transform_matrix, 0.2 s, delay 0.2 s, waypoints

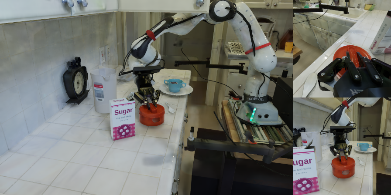R 521 270 76, -42 79 -45, 89 46 0, 27. Camera 393 1181 523, 15 -90 -40, -99 -17 1
matrix: -0.209 0.886 -0.415 0.521 0.396 0.464 0.792 0.270 0.894 0.001 -0.447 0.076; gripper: 0.027

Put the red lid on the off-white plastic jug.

matrix: -0.059 0.990 -0.129 0.540 0.446 0.141 0.884 0.223 0.893 -0.006 -0.450 0.182; gripper: 0.000
